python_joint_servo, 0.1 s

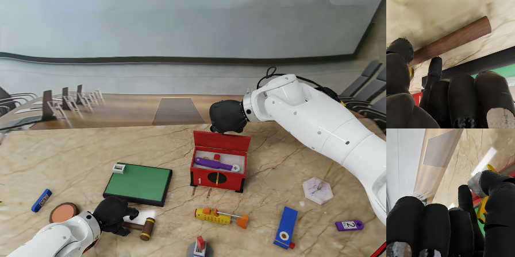R joints -24 -60 23 -63 -115 -41 -33, 623 -94 232, 33 -10 -94, -25 -97 2, 22, tips 9 -130 187, 11 -162 187, -3 -130 114, 11 -124 105, 25 -126 96. L joints 82 -38 -48 -87 55 -11 7, 411 218 13, -10 -37 -92, 97 -25 0, 33, tips -19 135 202, -16 167 190, -25 138 99, -4 131 97, 12 130 94. Camera 33 23 810, 70 -2 -71, -5 -100 -2
right.servo_j([-0.416, -1.044, 0.405, -1.106, -2.005, -0.723, -0.570])
right.gripper.move(0.022)
right.move_thumb(0.009, -0.130, 0.187)
right.move_index(0.011, -0.162, 0.187)
right.move_middle(-0.003, -0.130, 0.114)
right.move_ring(0.011, -0.124, 0.105)
right.move_little(0.025, -0.126, 0.096)
left.servo_j([1.440, -0.663, -0.838, -1.514, 0.964, -0.193, 0.120])
left.gripper.move(0.033)
left.move_thumb(-0.019, 0.135, 0.202)
left.move_index(-0.016, 0.167, 0.190)
left.move_middle(-0.025, 0.138, 0.099)
left.move_ring(-0.004, 0.131, 0.097)
left.move_little(0.012, 0.130, 0.094)

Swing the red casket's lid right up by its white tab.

right.servo_j([-0.488, -0.952, 0.364, -1.314, -2.011, -0.579, -0.427])
right.gripper.move(0.024)
left.servo_j([1.440, -0.665, -0.837, -1.510, 0.969, -0.189, 0.122])
left.gripper.move(0.036)
